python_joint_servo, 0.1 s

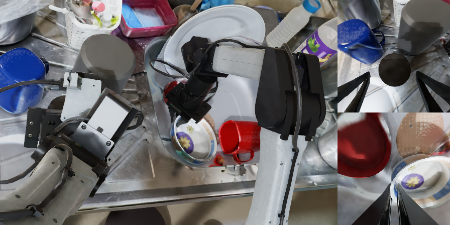R joints -4 141 90 -46 4 48, 398 -268 -107, -12 -6 -99, -78 -61 13, 14. L joints -39 84 39 -5 -24 -26, 316 57 71, 71 -7 -70, -9 -100 0, 97. Camera 2 203 695, 42 -45 -79, -21 -89 40
right.servo_j([-0.068, 2.455, 1.577, -0.809, 0.068, 0.845])
right.gripper.move(0.014)
left.servo_j([-0.688, 1.466, 0.676, -0.083, -0.410, -0.449])
left.gripper.move(0.097)

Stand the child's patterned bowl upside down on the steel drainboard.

right.servo_j([-0.077, 2.454, 1.582, -0.790, 0.065, 0.871])
right.gripper.move(0.000)
left.servo_j([-0.736, 1.342, 0.724, -0.305, -0.439, -0.489])
